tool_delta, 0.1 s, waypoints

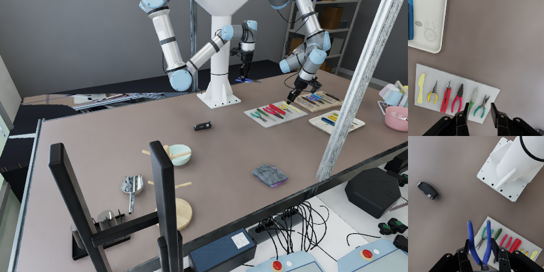R 255 516 1402, 0 100 0, 49 0 87, 49. L 519 606 1264, -19 96 22, -70 3 -72, 46. Camera 789, 0 56 83, 100 0 0

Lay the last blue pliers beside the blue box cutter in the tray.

R500500499500500500460 L396540477495499488501
